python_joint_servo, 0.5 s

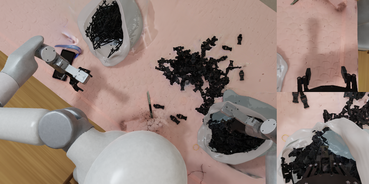R joints 55 55 -69 -90 4 22 73, 409 -207 152, -4 29 -96, 99 13 0, 21. L joints 74 56 -45 -105 -9 -15 -67, 133 402 130, 9 -49 -86, -98 -20 1, 70. Camera 110 56 1194, 14 12 -98, 66 -75 0
right.servo_j([0.957, 0.953, -1.204, -1.567, 0.065, 0.390, 1.275])
right.gripper.move(0.021)
left.servo_j([1.284, 0.971, -0.784, -1.835, -0.150, -0.262, -1.176])
left.gripper.move(0.070)

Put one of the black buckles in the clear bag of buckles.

right.servo_j([1.057, 0.950, -1.311, -1.257, 0.085, 0.091, 1.290])
right.gripper.move(0.000)
